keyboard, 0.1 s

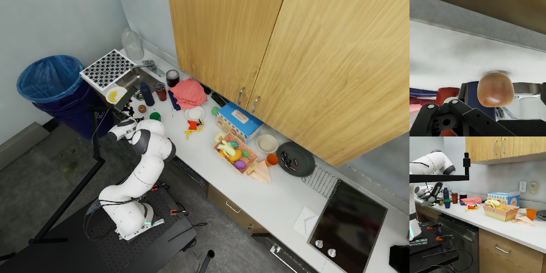R -505 1237 810, 15 59 79, -98 -3 21, 87. Camera 1277, 1 89 46, 100 -1 0

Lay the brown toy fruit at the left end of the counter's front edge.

-
